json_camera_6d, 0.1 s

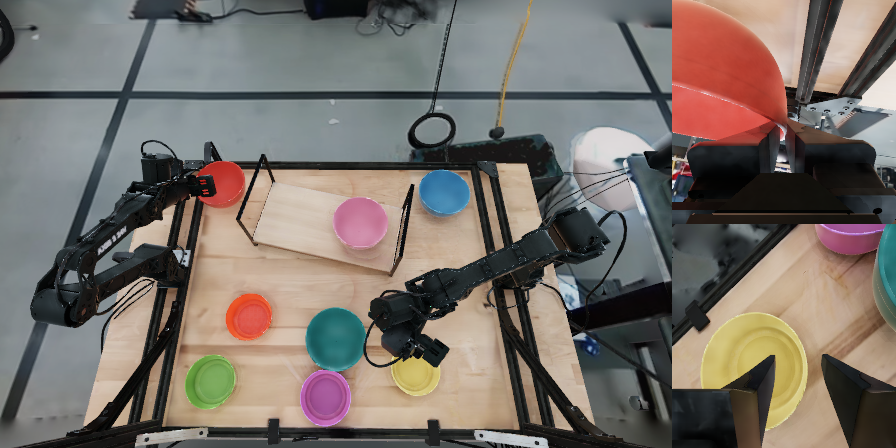R 146 297 800, -18 82 55, -74 -48 47, 35. L -404 -120 980, 12 -36 93, -99 6 15, 4. Camera 932, 0 -42 -91
{"right": {"position": [0.146, 0.297, 0.800], "rotation": [-0.651, 0.324, -0.686, -0.738, -0.480, 0.474], "gripper": 0.035}, "left": {"position": [-0.404, -0.120, 0.980], "rotation": [0.112, 0.932, 0.344, -0.987, 0.064, 0.149], "gripper": 0.004}}

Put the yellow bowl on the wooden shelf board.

{"right": {"position": [0.146, 0.297, 0.800], "rotation": [-0.651, 0.324, -0.686, -0.739, -0.480, 0.474], "gripper": 0.036}, "left": {"position": [-0.404, -0.120, 0.980], "rotation": [0.112, 0.932, 0.344, -0.987, 0.064, 0.149], "gripper": 0.000}}
